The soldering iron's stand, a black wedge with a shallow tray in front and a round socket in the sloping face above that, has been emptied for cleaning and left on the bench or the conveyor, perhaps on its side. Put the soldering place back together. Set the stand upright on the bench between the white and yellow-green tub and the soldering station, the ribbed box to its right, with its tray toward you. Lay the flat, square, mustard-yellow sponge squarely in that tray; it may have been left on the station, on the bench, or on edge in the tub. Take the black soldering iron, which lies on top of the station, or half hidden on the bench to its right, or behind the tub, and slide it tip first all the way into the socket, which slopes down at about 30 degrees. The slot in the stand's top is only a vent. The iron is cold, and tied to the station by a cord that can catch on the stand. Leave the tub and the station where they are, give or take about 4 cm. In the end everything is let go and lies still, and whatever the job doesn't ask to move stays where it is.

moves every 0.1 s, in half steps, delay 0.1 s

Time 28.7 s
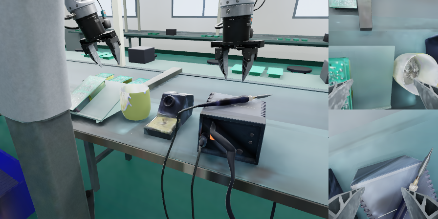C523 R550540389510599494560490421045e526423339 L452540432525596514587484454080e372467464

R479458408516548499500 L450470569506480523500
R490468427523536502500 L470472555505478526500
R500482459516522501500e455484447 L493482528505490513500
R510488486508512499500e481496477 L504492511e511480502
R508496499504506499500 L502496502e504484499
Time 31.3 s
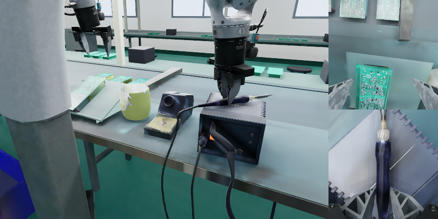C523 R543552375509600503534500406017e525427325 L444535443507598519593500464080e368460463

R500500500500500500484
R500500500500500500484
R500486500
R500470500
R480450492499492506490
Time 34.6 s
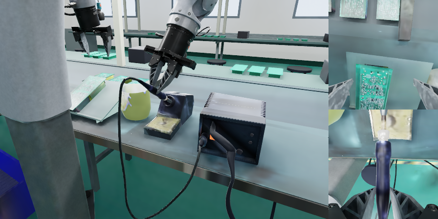C523 R496546378461587469583518447017e525421360 L444535443507598519593500464080e368460463

R496512503e492500532
R504506499
R504504499
R507498507
R510492510e484488523
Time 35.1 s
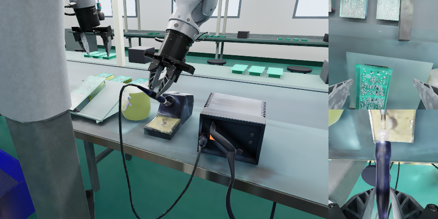C523 R496548378460586468583518447017e525422366 L444535443507598519593500465080e368460463

R512498520e482492534
R518508519
R515516526
R514518530
R507510517e493508530
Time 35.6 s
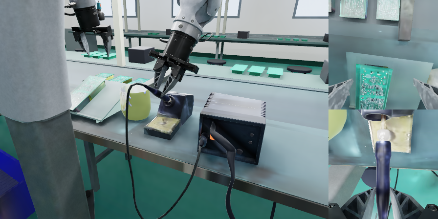C523 R500550384461586469583518447017e523422371 L444535443507598519593500465080e368460463

R501502506e492500520
hold
hold
hold
R505504505500498500490
R508508509
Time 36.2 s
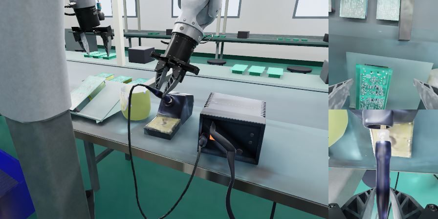C523 R500551385461586468583518447017e522423375 L444535443507598519593500465080e368460463

R507510517
R508510521e490508532
R508512523e487508537
R514514518
R509512517
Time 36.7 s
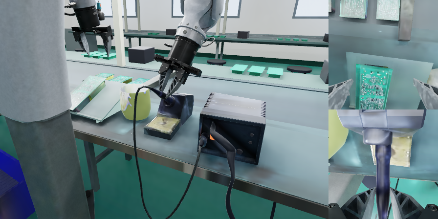C523 R502553389461586469583519447017e521425380 L444535443507598519593500465080e368460463

R505510517
R505508513e490506522
R505504513e489500516
R507504515
R505502513
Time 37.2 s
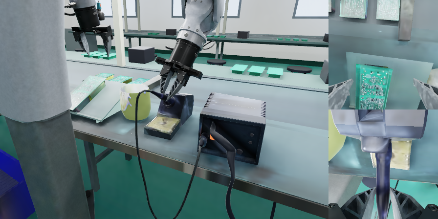C523 R503555390460585467583518447017e520427383 L444535443507598519593500465080e368460463

R505502513
R505502513
R505502513
R505502513
R505502513
R505502513
R505502513
R505502513
R505502513
R501498506
R498492498504498499490
R494488491
R489486486e484480501
R494492491e485486507
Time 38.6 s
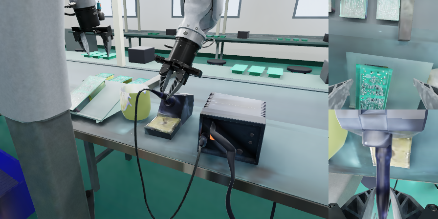C523 R502553389460586468583519448017e520425382 L444535443507598519593500465080e368460463

R499496496
hold
hold
hold
R499500504498498500490
R500502508496498503490
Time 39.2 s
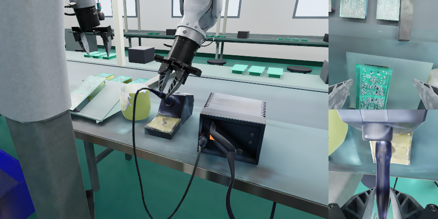C523 R502553388461586467584519448017e518424384 L444535443507598519593500465080e368460463

R503506514
R505508515e487512529
R505510517e484512534
R510512519
R506508511
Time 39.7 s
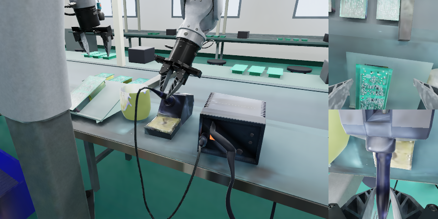C523 R502554391459584465584519448017e516426388 L444535443507598519593500465080e368460463

R506506511
R506504511
R507504513
R507504513
R506502511
R507502513
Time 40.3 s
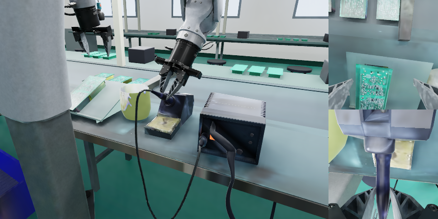C523 R502555391459584464584519448017e516427389 L444535443507598519593500465080e368460463

R507502513
R504502509
R496498499
R495498497
R497498496
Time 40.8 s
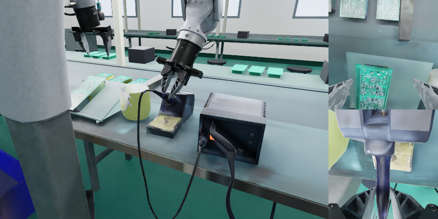C523 R503555393460585466584519449017e516427389 L444535443507598519593500465080e368460463

R497500496
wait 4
R502498500496500501490
R505496503
R508502511
R508504513e486504521
R509506515e482506526
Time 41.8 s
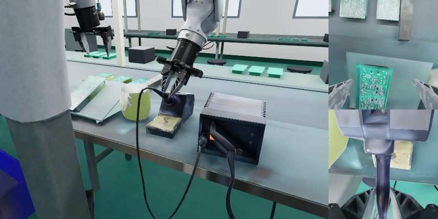C523 R503554393459584465583519448017e515428390 L444535443507598519593500465080e368460463

R513508514
R510506508
R505504505
R505502503
R503502504
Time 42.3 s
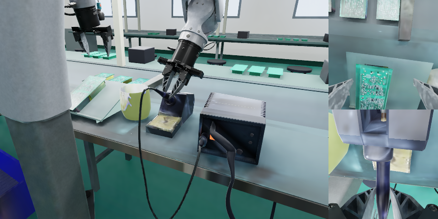C523 R504555395460584464584518448017e514429393 L444535443507598519593500465080e368460463

R503502504
R503502504
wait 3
R505504507
R509508515
R507508517
R507508515
R505508513e484512523
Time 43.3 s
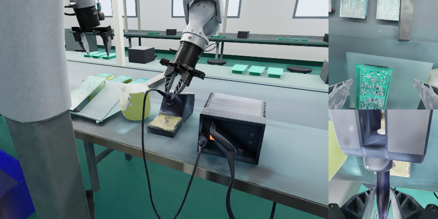C523 R506557397460585465584518449017e514430395 L444535443507598519593500465080e368460463

R504508511e479510526
R507504505
hold
hold
hold
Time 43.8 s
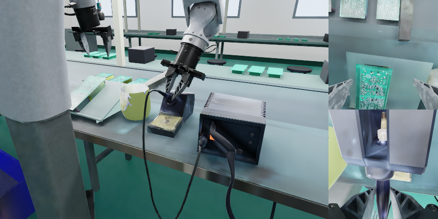C523 R507558399460585465584518449017e511432398 L444535443507598519593500465080e368460463

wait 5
R500500498500500500521
R500500498500500500521
R498500500500500500516
hold
hold
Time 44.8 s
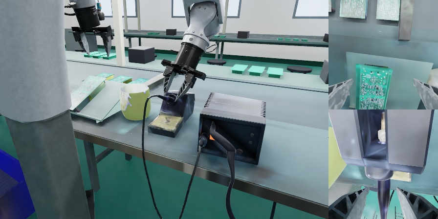C523 R507558399460585465584518449036e511432398 L444535443507598519593500465080e368460463

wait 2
R505490503
R510480508
R514466512
R516454511
R507450495502502500521e475462488
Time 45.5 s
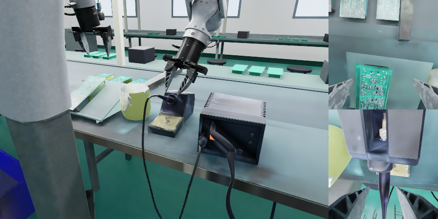C523 R508553400460584464584518449036e511429396 L444535443507598519593500465080e368460463

R493450475502502500521e467454488
R492460469498500498520
R492472481500500500510
R496486491500500500505
R499494496e487496507
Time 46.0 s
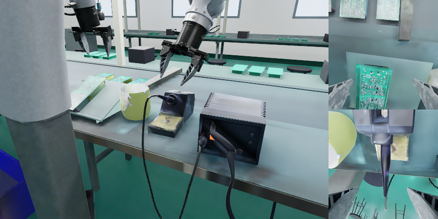C523 R507543396460584465584518448065e506421392 L444535443507598519593500465080e368460463

Re490500510
hold
hold
hold
hold
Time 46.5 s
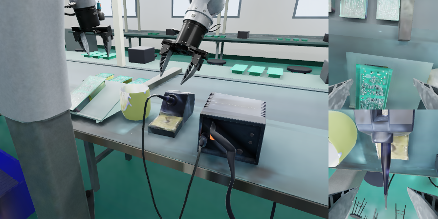C523 R507543396460585465583518448065e505420393 L444535443507598519593500465080e368460463

hold
hold
hold
hold
hold
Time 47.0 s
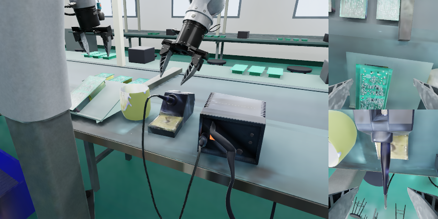C523 R507543395460584465583518448065e505420393 L444535443507598519593500465080e368460463

hold
hold
hold
hold
hold
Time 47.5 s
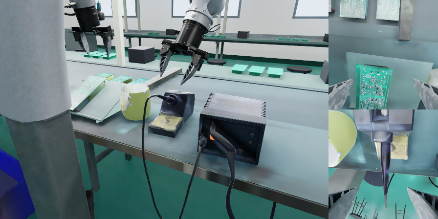C523 R507543395460584465583518448065e505420393 L444535443507598519593500465080e368460463

done
